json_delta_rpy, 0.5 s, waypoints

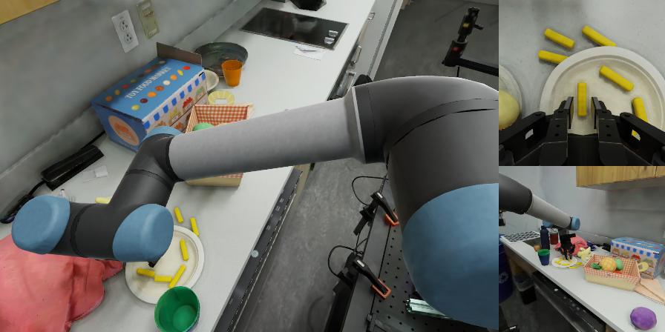R 642 297 35, -6 -34 -94, -99 15 0, 22. Camera 335 411 631, 30 -56 -77, -88 -48 0

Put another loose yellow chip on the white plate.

{"arm": {"position": {"x": 4.7, "y": -39.3, "z": 28.7}, "rotation": {"roll": 2.5, "pitch": -0.4, "yaw": 25.0}}}
